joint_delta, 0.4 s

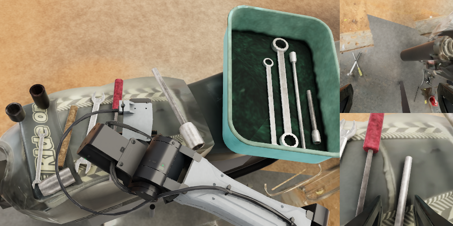R joints 51 96 101 -71 34 52, 309 -79 134, 65 -10 -76, -15 -99 0, 38. L joints 13 78 98 -83 5 12, 280 358 168, 46 1 -89, -1 -100 -1, 98. Camera 60 -7 752, 42 -24 -88, -26 -96 13

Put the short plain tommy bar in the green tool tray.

R500499498504501500462
